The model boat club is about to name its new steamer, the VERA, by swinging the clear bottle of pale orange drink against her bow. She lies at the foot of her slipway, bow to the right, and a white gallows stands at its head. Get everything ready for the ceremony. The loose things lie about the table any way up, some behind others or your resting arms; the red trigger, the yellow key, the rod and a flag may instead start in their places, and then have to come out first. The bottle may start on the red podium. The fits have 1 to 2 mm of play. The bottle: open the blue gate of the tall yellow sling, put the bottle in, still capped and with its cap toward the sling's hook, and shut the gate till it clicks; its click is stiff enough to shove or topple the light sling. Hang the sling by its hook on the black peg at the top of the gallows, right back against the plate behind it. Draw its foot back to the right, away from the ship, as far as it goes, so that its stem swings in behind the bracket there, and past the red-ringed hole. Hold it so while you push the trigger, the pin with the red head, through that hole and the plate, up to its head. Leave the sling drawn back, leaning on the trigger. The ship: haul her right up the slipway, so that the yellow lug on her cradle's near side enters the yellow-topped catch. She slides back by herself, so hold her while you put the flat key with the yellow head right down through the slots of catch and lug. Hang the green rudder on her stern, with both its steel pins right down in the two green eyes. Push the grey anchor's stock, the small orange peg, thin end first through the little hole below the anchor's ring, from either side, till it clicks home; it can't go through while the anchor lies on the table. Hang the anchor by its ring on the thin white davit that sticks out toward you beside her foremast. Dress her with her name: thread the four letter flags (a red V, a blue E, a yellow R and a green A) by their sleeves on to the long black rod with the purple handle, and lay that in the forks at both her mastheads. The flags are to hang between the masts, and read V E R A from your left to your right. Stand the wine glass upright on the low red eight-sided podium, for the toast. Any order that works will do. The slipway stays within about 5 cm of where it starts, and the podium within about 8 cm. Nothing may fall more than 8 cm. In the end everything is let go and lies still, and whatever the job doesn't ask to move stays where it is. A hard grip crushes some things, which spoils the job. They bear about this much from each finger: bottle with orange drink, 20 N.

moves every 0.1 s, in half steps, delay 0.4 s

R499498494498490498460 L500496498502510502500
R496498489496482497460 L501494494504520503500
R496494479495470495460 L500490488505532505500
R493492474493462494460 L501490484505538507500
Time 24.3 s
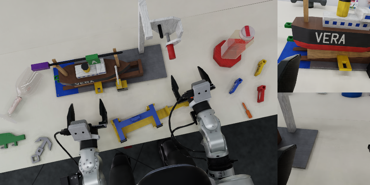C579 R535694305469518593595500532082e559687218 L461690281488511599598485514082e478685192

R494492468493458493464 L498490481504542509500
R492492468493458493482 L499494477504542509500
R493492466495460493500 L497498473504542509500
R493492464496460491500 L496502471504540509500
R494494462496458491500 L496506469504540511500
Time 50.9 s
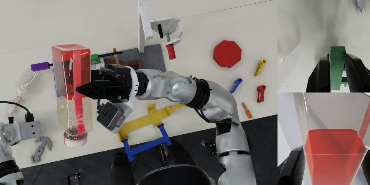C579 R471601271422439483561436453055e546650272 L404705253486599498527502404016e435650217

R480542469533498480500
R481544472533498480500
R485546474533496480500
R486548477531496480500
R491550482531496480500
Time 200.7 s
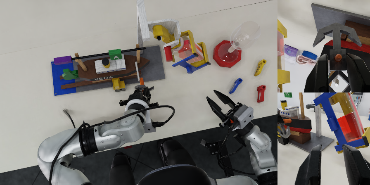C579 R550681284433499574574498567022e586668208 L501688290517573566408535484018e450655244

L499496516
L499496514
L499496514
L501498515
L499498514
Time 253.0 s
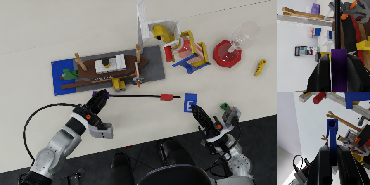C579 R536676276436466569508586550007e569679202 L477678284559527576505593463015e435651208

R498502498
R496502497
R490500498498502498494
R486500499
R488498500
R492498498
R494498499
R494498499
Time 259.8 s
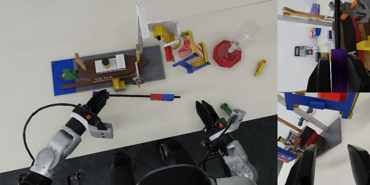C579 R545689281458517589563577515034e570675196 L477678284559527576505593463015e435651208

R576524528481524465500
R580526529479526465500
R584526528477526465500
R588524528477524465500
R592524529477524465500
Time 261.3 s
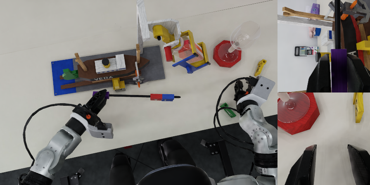C579 R584703299521563575591516462034e583675221 L477678284559527576505593463015e435651208

R537492510499508487500
R535490509500508488500
R534490511500506490500
R534490511500506490500
R529488508500506492500
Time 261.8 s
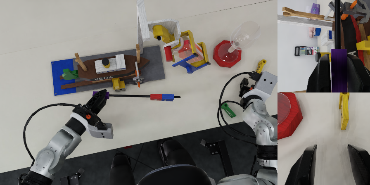C579 R590705301528566570591506458034e584674225 L477678284559527576505593463015e435651208

R521486506501504494500
R517484506503504495500
R517484506505504495500
R517484506505504495500
R517484508505504497500
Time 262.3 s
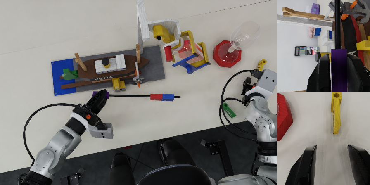C579 R593706301532567568590501456034e585673227 L477678284559527576505593463015e435651208

R515486505503504496500
R509492504
R504496501
hold
hold
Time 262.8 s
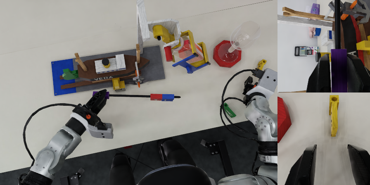C579 R594705302533566568590500456034e585673228 L477678284559527576505593463015e435651208

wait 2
R504506509
R509514516
R515526528
R520532533498500498500
R519528526
R515524517
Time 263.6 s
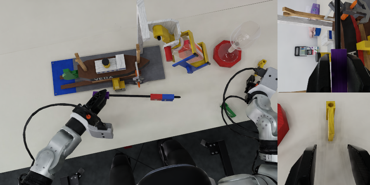C579 R595705303535565568589500455034e585673229 L477678284559527576505593463015e435651208

R508516510
R505508507
R502504502
hold
R497500504500498498466
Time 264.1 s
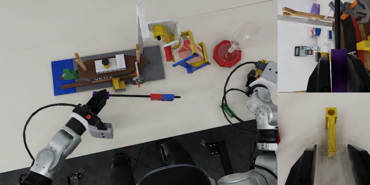C579 R599709309535565567589499454034e584673234 L477678284559527576505593463015e435651208

R497500504500498498466
R498500502500498500480
R498500502502498500494
R498500502502500500494
R498502500500500500494
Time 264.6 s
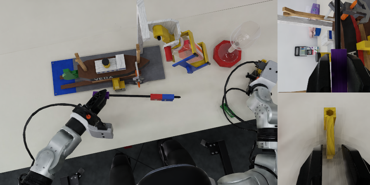C579 R599710309536565567589498455013e583673235 L477678284559527576505593463015e435651208

hold
hold
R498486498
R500472498
R498458500
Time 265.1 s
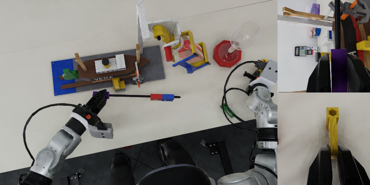C579 R599710310535564568589499455006e584672235 L477678284559527576505593463015e435651208

R500452502
R498468502
R498484500
R500494500
R500496500
R502496500
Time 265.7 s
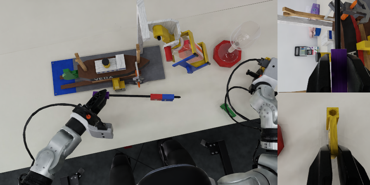C579 R599704309536565568589498455006e585671235 L477678284559527576505593463015e435651208

R502496500
R500496502
hold
hold
hold
R487494493505496507494
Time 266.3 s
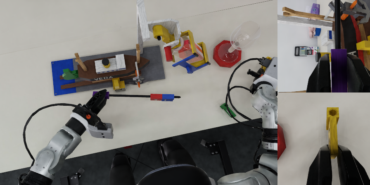C579 R599703309535565568589498455007e585671235 L477678284559527576505593463015e435651208

R474490487509492514494
R455484479515486526494
R443478478519482535494
R437472477523480537494
R435470476523480537494
R436470475523480537494
R436470473523480537494
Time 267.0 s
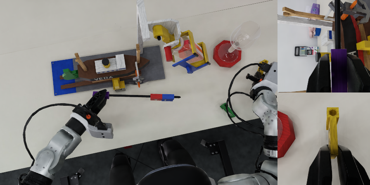C579 R595702306526564572591508460007e586671230 L477678284559527576505593463015e435651208

R436470473523480537494
R438470473523482537494
R439470471521482537494
R439472469521480537494
R439474469521480537494
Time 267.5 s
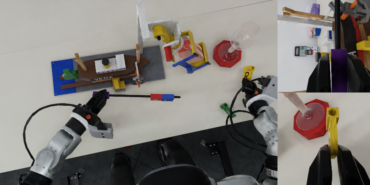C579 R582697299497555583590539478007e585672218 L477678284559527576505593463015e435651208

R439476467521480537494
R439476467521480537494
R438476465519480537494
R438480465519480537494
R436478462519480537494
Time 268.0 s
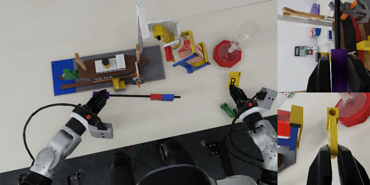C579 R568691293471537588577564498007e581674209 L477678284559527576505593463015e435651208

R436480462519480537494
R436480462517480536494
R436480462517478536494
R437480460517478536494
R442484464515480536494
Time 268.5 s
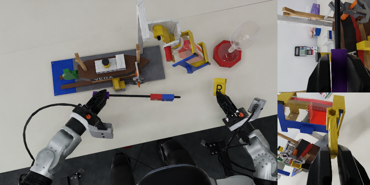C579 R557686287453514587558579518007e576675203 L477678284559527576505593463015e435651208

R450490467512484531494
R459492473509486526494
R471496482505492517494
R477498485503494515494
R477498485503494515494
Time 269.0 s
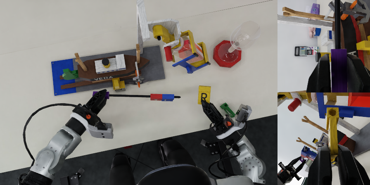C579 R543680279439486578530587540007e570678201 L477678284559527576505593463015e435651208

R477498485503492515494
R479498485503494515494
R479498485503494515494
R478496487503494515494
R478498487501494513494
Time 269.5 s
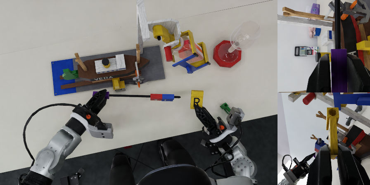C579 R538678276436475573518587546007e567679200 L477678284559527576505593463015e435651208

R484498489500496510494
R489500492498498508494
R493502494499498506494
R493502494499498506494
R493504494497498505494
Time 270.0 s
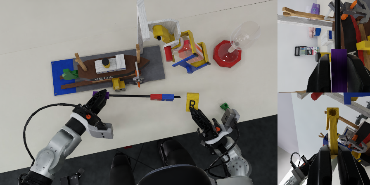C579 R535677274435467569510586550007e566679200 L477678284559527576505593463015e435651208

R495502495
R496502497
hold
hold
hold
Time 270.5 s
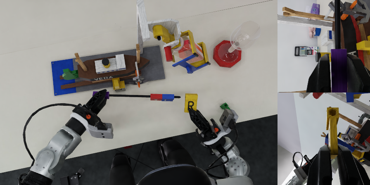C579 R534677274435466568508586550007e565680200 L477678284559527576505593463015e435651208

hold
R498500500
R494500499500502498494
R490502500
R488502500
R490498500
R494498501
R496498501
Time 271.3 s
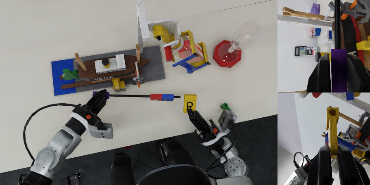C579 R533677273436466569507587549007e564680200 L477678284559527576505593463015e435651208

R496498501
R494498501
R492498500
R492498500
R492498500
R490498500
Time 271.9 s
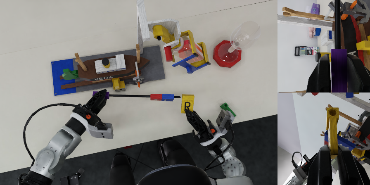C579 R532678273436466569508587549007e563680199 L477678284559527576505593463015e435651208

R487498501
R484500501
R482500500
R484500501
R484500501
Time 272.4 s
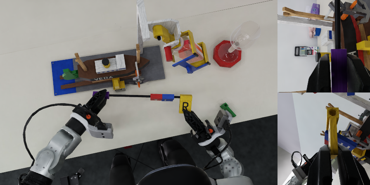C579 R530678273436467569508587549007e562680199 L477678284559527576505593463015e435651208

R484500501
R484500501
R484500501
R482500500
R484500501
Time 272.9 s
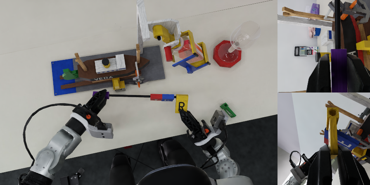C579 R527678273436467570508587549007e561680199 L477678284559527576505593463015e435651208

R484500501
R482500500
R484500501
R482500500
R482500500
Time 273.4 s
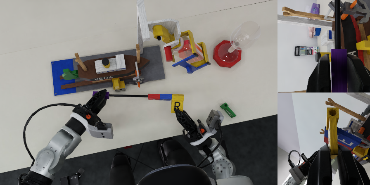C579 R525678274436467570509587549007e559681199 L477678284558527576505593463015e435651208

R482500500
R482500500
R480500500
R482500500
R488500500
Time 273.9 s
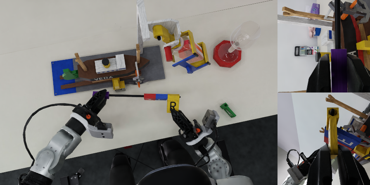C579 R522678274436467569509586549007e557681199 L477678284558527576505593463015e435651208

R494500499
R496500499
R496500499
R496500499
R496500499
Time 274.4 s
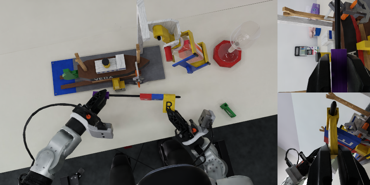C579 R519678274436467569509586550007e556681199 L477678284559527576505593463015e435651208

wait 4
R498500500500500502514
R498500500500500502514
R500500500500500502511
hold
hold
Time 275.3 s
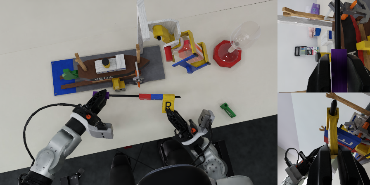C579 R519678274436467569509586550008e556682199 L477678284559527576505593463015e435651208

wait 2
R509502494
R517506487
R525510477
R530516472
R535514477504500491515
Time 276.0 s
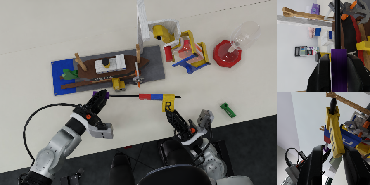C579 R518678274436467569508586550019e556681199 L477678284559527576505593463015e435651208

R540510486506500483515
R547504498508498471508
R554498507509498465500
R558494514512496460500
R561492519513498458500
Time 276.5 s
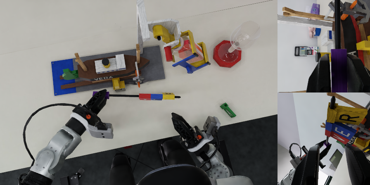C579 R524681269434467568509586550030e559679196 L477678284559527576505593463015e435651208

R565492520513498458500
R567492520513500458500
R571496521513500458500
R573498521513500456500
R576508520511502455500
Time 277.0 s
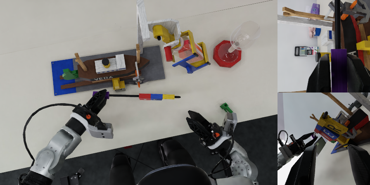C579 R535681270424483563530576557034e571676199 L477678284559527576505593463015e435651208

R576514516512504453500
R577522512512504453500
R578526510512504453500
R576534508512504451500
R575540503510506451500
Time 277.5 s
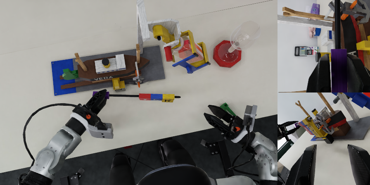C579 R548681273420502560549559564034e581670203 L477678284559527576505593463015e435651208

R572544498510504449500
R570546496510504449500
R566548495510504453500
R558544494508504459500
R550538494507504465500
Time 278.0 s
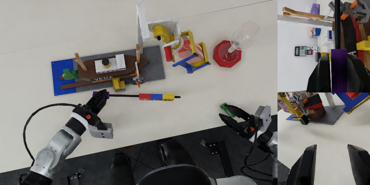C579 R561689274424523561565536567034e585666204 L477678284559527576505593463015e435651208

R535520497505502476500
R531516498504502480500
R529516498504504482500
R529516498506504481500
R527514499506504483500
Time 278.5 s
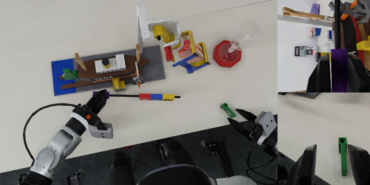C579 R571698272433540563572514568034e585666203 L477678284559527576505593463015e435651208

R527512499503504484500
R527510499503504486500
R525510499503504486500
R525510499503504486500
R522504502504502489500
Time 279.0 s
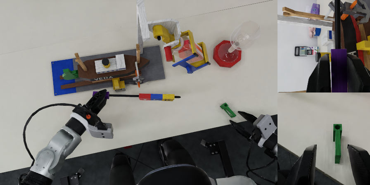C579 R574703271437545563573506568034e584667203 L477678284559527576505593463015e435651208

R520500504504502493500
R516498503503504495500
R516496501501504494500
R514496501501504494500
R514494503501502494500
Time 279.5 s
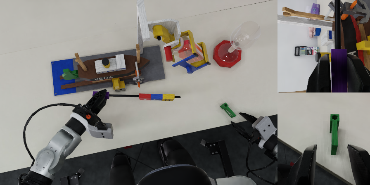C579 R576705270440548564573501568034e584667203 L477678284559527576505593463015e435651208

R511494504
R508496502
R506498501
hold
hold
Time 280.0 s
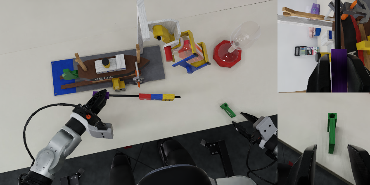C579 R577705270441548565574499568034e584667203 L477678284559527576505593463015e435651208

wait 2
R493506507
R485512513500504500500
R473522523500506500500
R463526529500506500500
R467522524
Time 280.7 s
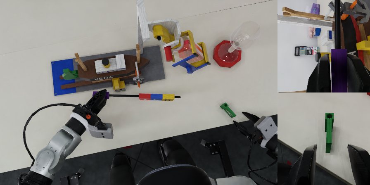C579 R577705271442549565574498567034e584667203 L477678284559527576505593463015e435651208

R474518517498502502500
R482512509
R485506505
R489502502
R491500502
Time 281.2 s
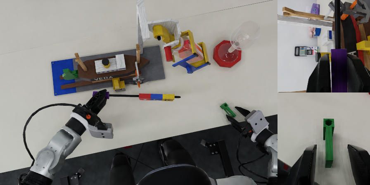C579 R573709276445550568577497564034e583670205 L477678284559527576505593463015e435651208

R491500502502500500466
R491500502502500500466
R492500500502500502481
R496500499500498502494
R496500499500500502494
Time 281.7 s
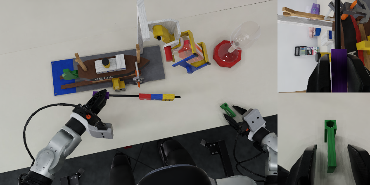C579 R572710277446550568577498563027e583671205 L477678284559527576505593463015e435651208

R498500500500500500494
hold
hold
R500486500
R500470500
